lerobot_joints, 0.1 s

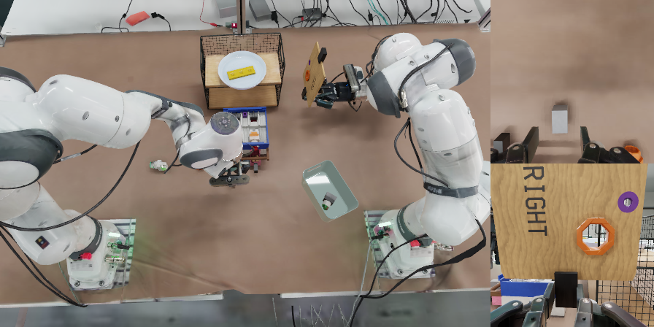R joints 39 48 -41 -120 107 65 -156, 500 -237 137, -3 100 0, 100 3 0, 26. L joints -45 12 -21 -136 8 147 105, 200 65 91, -1 1 -100, -5 100 1, 46. Camera -185 17 1055, 40 -1 -91, -4 -100 -1
{"right_j1.pos": 39.1, "right_j2.pos": 48.0, "right_j3.pos": -40.6, "right_j4.pos": -119.6, "right_j5.pos": 106.6, "right_j6.pos": 64.8, "right_j7.pos": -155.6, "right_grip.pos": 32, "left_j1.pos": -44.8, "left_j2.pos": 12.1, "left_j3.pos": -21.3, "left_j4.pos": -135.8, "left_j5.pos": 7.5, "left_j6.pos": 147.0, "left_j7.pos": 105.3, "left_grip.pos": 55}

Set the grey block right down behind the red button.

{"right_j1.pos": 39.1, "right_j2.pos": 48.0, "right_j3.pos": -40.6, "right_j4.pos": -119.6, "right_j5.pos": 106.6, "right_j6.pos": 64.8, "right_j7.pos": -155.6, "right_grip.pos": 0, "left_j1.pos": -45.4, "left_j2.pos": 14.0, "left_j3.pos": -20.4, "left_j4.pos": -136.0, "left_j5.pos": 9.8, "left_j6.pos": 149.6, "left_j7.pos": 103.5, "left_grip.pos": 54}
